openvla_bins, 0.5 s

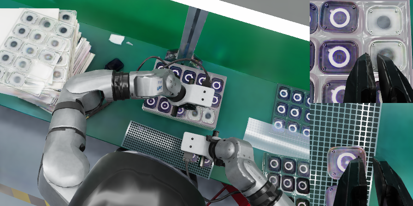R 114 129 690, -40 10 91, 23 -95 21, 11. L 115 10 679, 57 34 75, -27 94 -22, 8. Camera 720, 0 -22 -98

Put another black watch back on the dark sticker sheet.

129 123 114 128 128 128 30 126 124 112 128 131 116 20
